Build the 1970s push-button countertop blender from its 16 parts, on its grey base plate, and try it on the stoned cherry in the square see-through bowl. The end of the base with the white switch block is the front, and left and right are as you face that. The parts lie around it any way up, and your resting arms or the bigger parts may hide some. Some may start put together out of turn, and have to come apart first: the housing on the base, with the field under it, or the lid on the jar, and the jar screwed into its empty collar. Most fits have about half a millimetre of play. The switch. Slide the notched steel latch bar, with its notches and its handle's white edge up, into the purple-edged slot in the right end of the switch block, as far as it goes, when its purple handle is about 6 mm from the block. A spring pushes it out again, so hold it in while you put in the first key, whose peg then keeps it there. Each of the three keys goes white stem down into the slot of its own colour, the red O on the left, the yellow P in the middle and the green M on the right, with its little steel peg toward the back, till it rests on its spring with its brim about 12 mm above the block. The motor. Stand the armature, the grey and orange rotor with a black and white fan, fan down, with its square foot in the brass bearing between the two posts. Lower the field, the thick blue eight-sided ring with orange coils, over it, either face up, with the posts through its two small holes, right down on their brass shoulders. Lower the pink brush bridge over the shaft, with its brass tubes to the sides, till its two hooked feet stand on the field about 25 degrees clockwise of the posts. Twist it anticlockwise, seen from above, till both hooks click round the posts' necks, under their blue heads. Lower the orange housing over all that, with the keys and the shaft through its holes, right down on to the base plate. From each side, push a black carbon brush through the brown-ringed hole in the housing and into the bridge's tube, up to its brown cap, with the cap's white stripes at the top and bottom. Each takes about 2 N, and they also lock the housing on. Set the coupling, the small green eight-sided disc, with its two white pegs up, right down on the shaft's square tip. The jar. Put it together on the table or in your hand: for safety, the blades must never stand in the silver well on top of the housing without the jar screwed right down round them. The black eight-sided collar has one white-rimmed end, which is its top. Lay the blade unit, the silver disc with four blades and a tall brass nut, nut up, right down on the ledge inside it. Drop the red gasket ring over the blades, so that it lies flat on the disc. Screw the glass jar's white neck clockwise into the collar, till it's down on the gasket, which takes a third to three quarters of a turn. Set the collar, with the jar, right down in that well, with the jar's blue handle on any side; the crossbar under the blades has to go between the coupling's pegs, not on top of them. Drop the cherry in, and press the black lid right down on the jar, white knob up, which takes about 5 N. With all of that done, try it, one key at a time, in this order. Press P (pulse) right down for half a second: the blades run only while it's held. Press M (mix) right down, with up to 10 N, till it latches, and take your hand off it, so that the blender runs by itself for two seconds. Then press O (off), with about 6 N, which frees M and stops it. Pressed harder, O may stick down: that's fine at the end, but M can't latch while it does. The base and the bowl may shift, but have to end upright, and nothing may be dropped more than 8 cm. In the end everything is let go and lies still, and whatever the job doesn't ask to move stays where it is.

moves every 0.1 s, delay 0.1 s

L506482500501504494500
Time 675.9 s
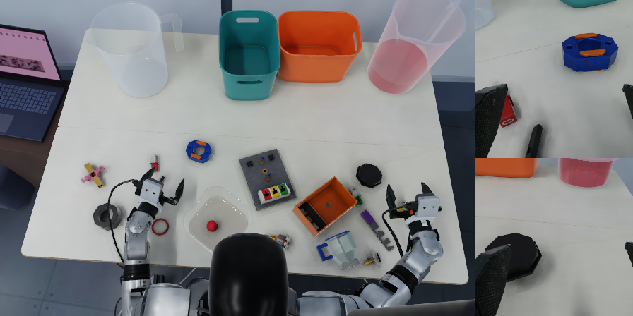C566 R615723335496520598600493506082e581708260 L459733343534523591593508464082e450721256

L511464500502508487500
L519450501502512482500
L524447501502513481500
L534450500499514482489
L540452500497515483489
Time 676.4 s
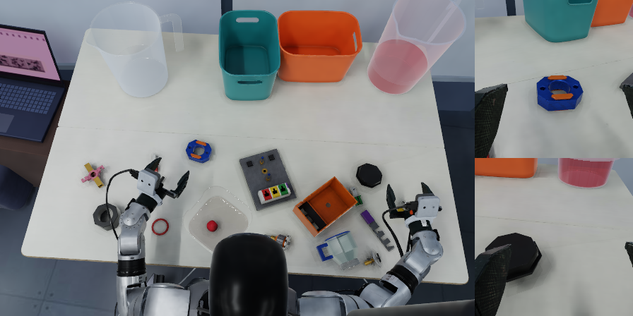C566 R615723335496520598600493506082e581708260 L466717344549513586587491452080e448720261

L548458499494515486487
L551464498493514489492
L549476497492512494489
L545485496492510497492
L542490495493509499500
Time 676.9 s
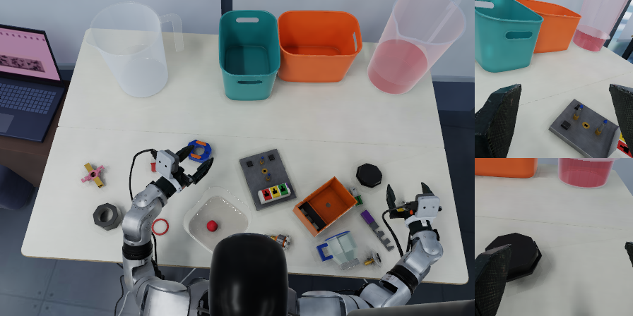C566 R615723335496520598600493506082e581708260 L487698345567509574573472437059e451718276

L529495495495507499500
L529497495495506501493
L535497495495507502493
L544494494495509502500
L530499495495506502500
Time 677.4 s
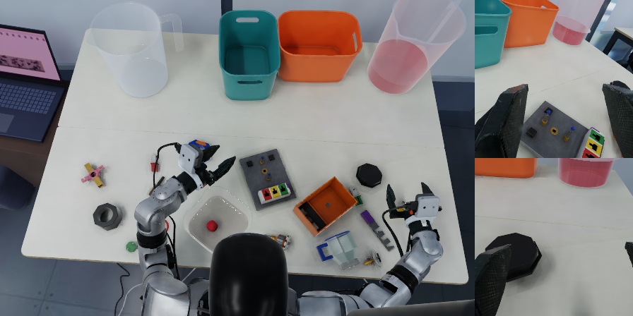C566 R615723335496520598600493506082e581708260 L500695343573513567567468433053e458716284

L530502494495506504493
L534504494494506506493e512492514
L543503492494508506500e516490516
L531504493495506504500
L532505492496505505493
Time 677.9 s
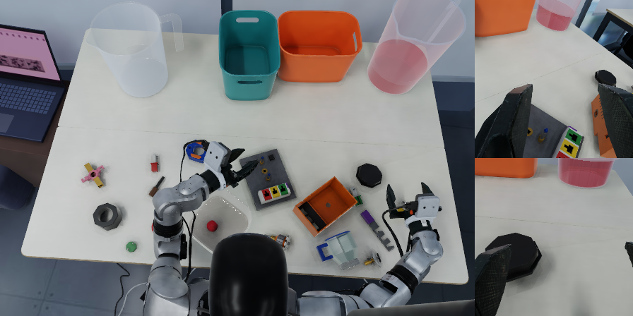C566 R615723335496520598600493506082e581708260 L514695340577521561564468430046e466713290

L535507491496505507493
L544509488496507509500e517490511
L528508492497505507500e502491508
L529511491497505508492
L534512490496505509492
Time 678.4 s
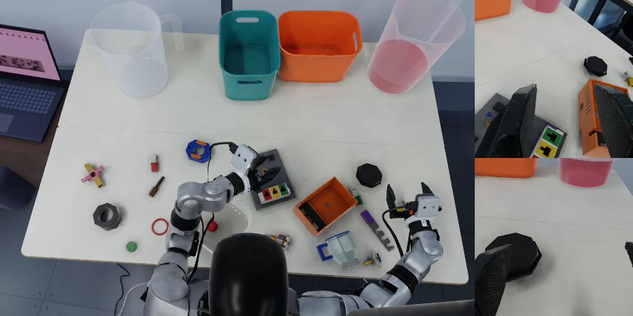C566 R615723335496520598600493506082e581708260 L527698337577531556564471428039e473711293

L541514488496506511495
L527512491497504508500e508491507
L524518493498503510493e504492506
L528521491498504512494
L536524487498506514500
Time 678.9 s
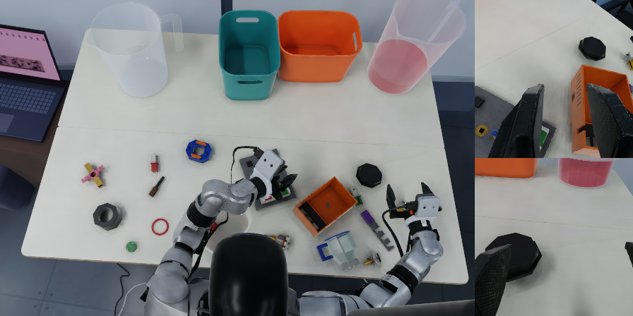C566 R615723335496520598600493506082e581708260 L539704333575543550563477426029e478707295

L530528491500504515500
L522530495501503515500
L518527497501502513500
L515520497501502511500
L511516498501502508500
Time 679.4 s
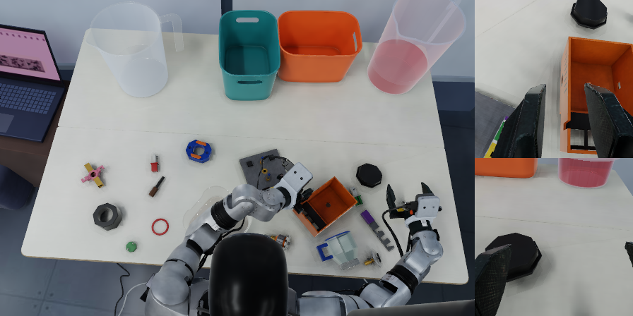C566 R615723335496520598600493506082e581708260 L550715329567558546562489423027e485705296

L507514500502502507500
L506511500502502505500
L506508500502501504500
L506506500502501504500
L506505500502501504500
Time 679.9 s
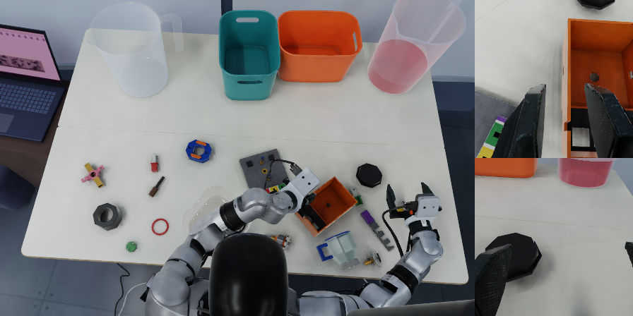C566 R615723335496520598600493506082e581708260 L553722329562563546562496421027e488704296

L505505500502502503500
L505505500502502503500
L504502501
L502500502
L503498500
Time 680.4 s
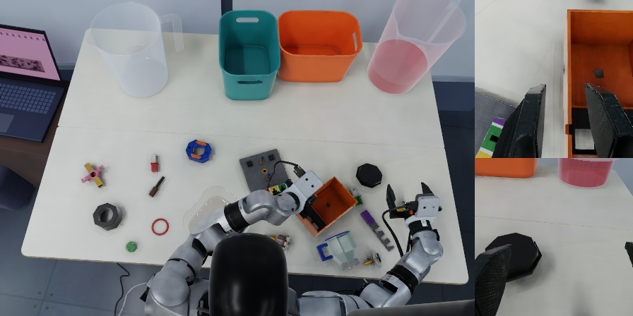C566 R615723335496520598600493506082e581708260 L554725329560565546561500421027e489703296

L503497500
L503497500
L503497500
L502497500
hold
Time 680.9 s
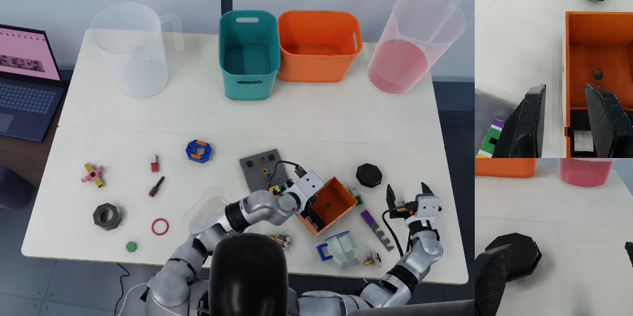C566 R615723335496520598600493506082e581708260 L554724329560565546561500420027e489703296

hold
hold
hold
L504508502
L508514504
L508515505
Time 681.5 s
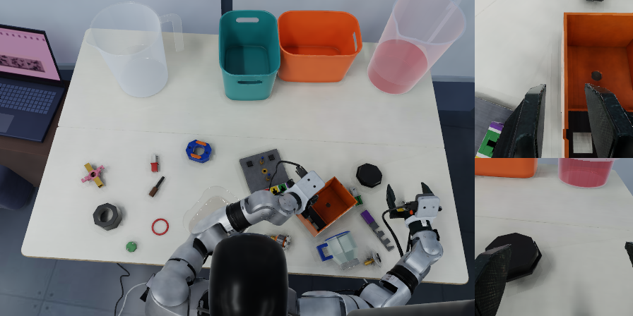C566 R615723335496520598600493506082e581708260 L555725329561565546560500420027e489703296

L507512505500500500500
L506510505
L505509505
L503506503
L503505503
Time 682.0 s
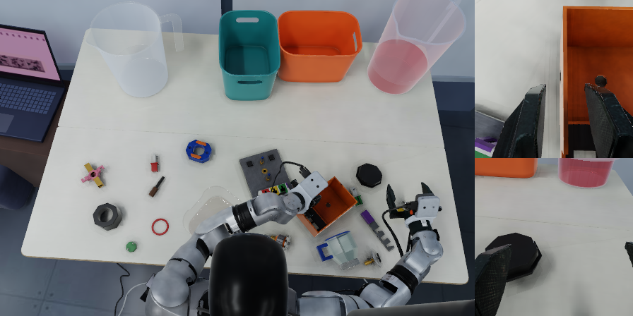C566 R615723335496520598600493506082e581708260 L558730331560566545560499420027e491702295

L503505503
L503505503
L503505503
L504505503
L502503502
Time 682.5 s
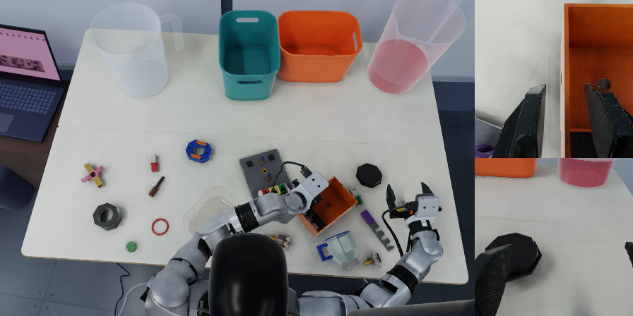C566 R615723335496520598600493506082e581708260 L559733332561566545560499420027e492702295

L500502501
L500500500500500499472
L500500500500500499472
L500500500500500500486
hold
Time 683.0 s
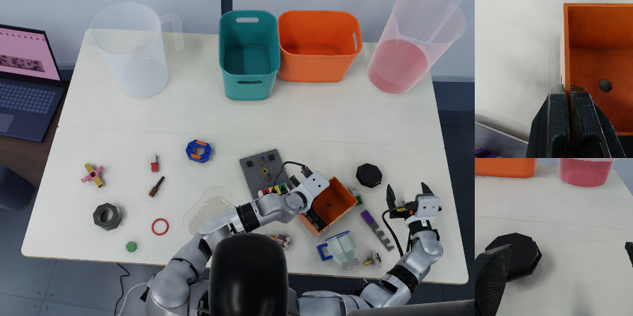C566 R615723335496520598600493506082e581709259 L560733332561565545560499420003e493701295

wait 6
R487493497503494501500 L500490500
R473486494506488501500 L500481500
R471483495507488502500 L501478500
R470477495510489504500 L500476503501501496497
R468475493511489506500 L498477505502501496497
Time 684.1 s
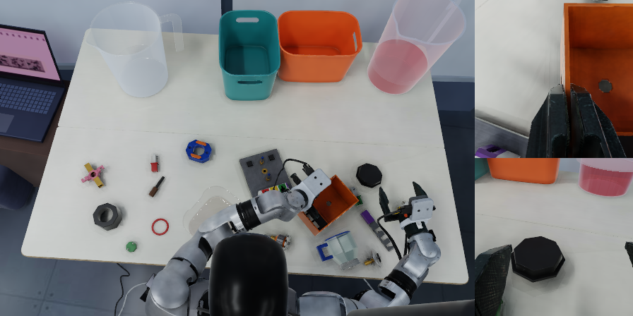C566 R606720333483515597598492518082e580710255 L559728332560566545560500420003e493699296

R468475492511489506500 L498476506503501496497
R468472491512490507500 L498479508504501495497
R468472490513491508500 L496483511505501494497
R469472489513491508500 L494485513505501493497
R469470488513492508500 L495487513505502493497
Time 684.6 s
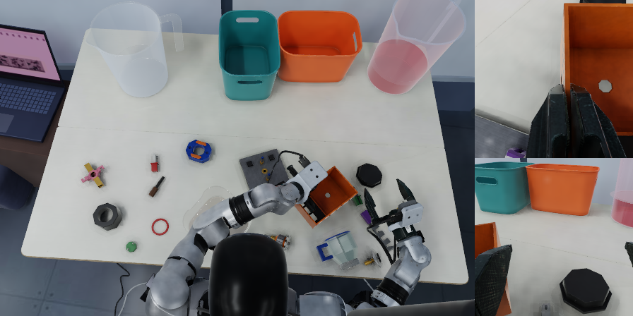C566 R593711330469499595595496531082e577714250 L557722336563561548559502419003e490698298

R470469487513492509500 L494488514506501494497
R471470487513493510500 L494488514506501494497
R472469486513494510500 L491487519505500493497
R472470484513494511500 L487485525505499491497
R475472485512494510500 L487485526505498491497
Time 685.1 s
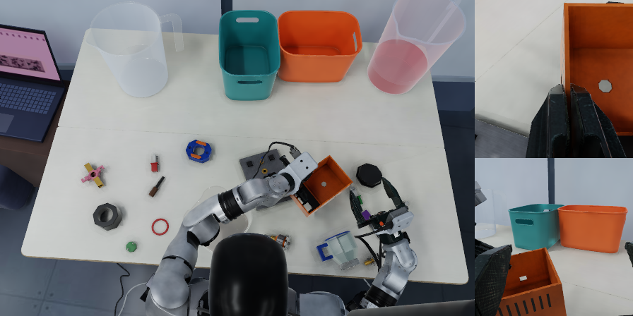C566 R578698325460476588591500542082e571718245 L552718344569552551558502419003e483698300

R476472485512494511500 L484486529501497489497
R475472485512494512500 L482486532497496487497
R478476486511495512500 L481486532496495487497
R476475485511494513500 L485484526494496485497
R475474483512494515500 L488484519491498483497
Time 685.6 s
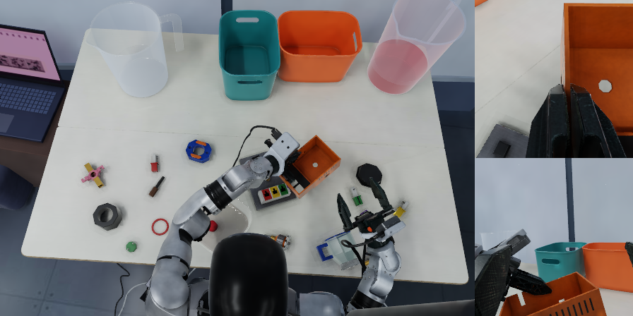C566 R568688320458457580588504548082e566721243 L546716354573546552561491421003e479697302

R481480487510495512500 L492486514493498487497
R482481487510494513500 L494486508491499485497
R480481487511493516500 L495486505490500483497
R478483486511491520500 L496485502487501480497
R480488488510491521500 L495487500486501480497
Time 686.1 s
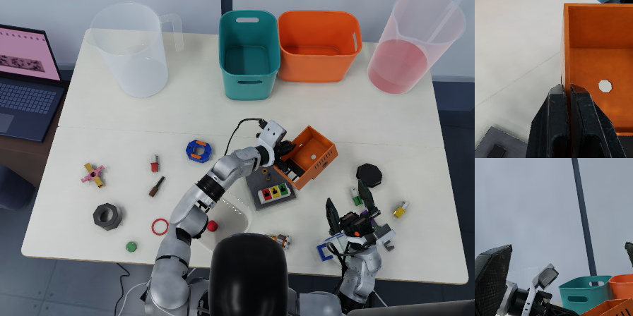C566 R559679315463437568582512555082e558725243 L542713358580539546558468425003e478696302

R484501495506489521500 L496487496486502479497
R487510500504488521500 L497487493487503479497
R491521506500488519500 L498485490487503479497
R494526509497490516500 L498484489488503479497
R496525512496492513500 L500482486488504478497
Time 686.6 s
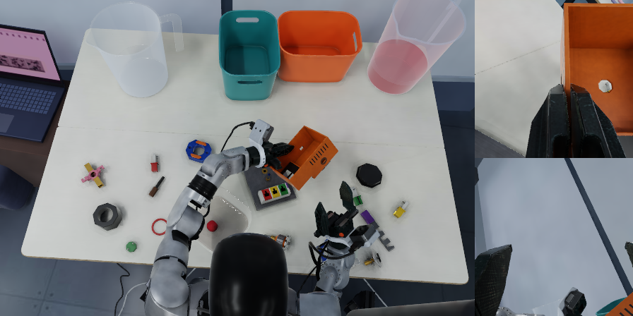C566 R554682314474424559569528567082e548727245 L541712355590526536544439435003e475698301

R496522513495493511500 L501479485489506478497
R497513508497495507500 L501478484489506478497
R497506503499496504500 L501479482489506478497
R497501500500497503500 L501479481489506477497
R497499500501498503500 L503477479490507477497
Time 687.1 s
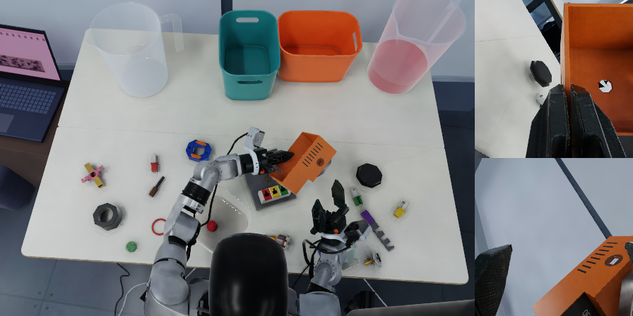C566 R554689318478424561562537569082e546728246 L540709348596508526521418447003e473704299

R497499500501498503500 L503476478490508477497
R497499500501498503500 L503476477490508478497
L503477477490508479497
L502478480492507481497
L502480483493506484497
